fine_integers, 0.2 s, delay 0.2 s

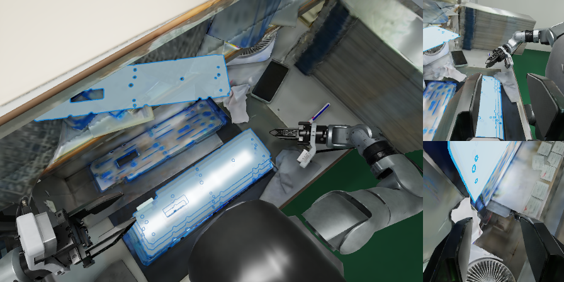R 197 -270 96, 71 60 -38, 10 45 89, 41. L 215 113 348, -9 -99 -12, -99 7 13, 40. Camera 118 19 718, 26 -20 -94, -62 -79 0
19669,-27018,9584,6350,21069,12381,4052,21483,11342,34828,12947,-12384,9918,4031

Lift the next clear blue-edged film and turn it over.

18502,-27311,8376,6589,21491,12388,4076,21469,11340,34816,12946,-12384,9916,3919
